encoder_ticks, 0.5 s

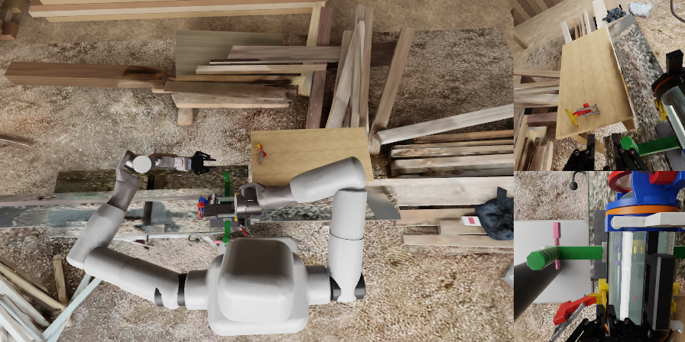R joints 115 5 -118 -112 113 48 -7, 245 69 215, 0 18 -98, 100 0 0, 4. L joints -70 69 78 -91 -45 -15 -61, 438 162 322, 9 -87 -48, -93 10 -36, 20. Camera 55 -8 1349, 32 0 -95, -3 -100 -1
3353,2105,702,771,3334,2591,1967,4,1255,2829,2930,1014,1534,1877,1351,20

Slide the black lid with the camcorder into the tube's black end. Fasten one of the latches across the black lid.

3343,2100,694,774,3329,2584,1962,0,1255,2829,2930,1014,1534,1877,1351,21
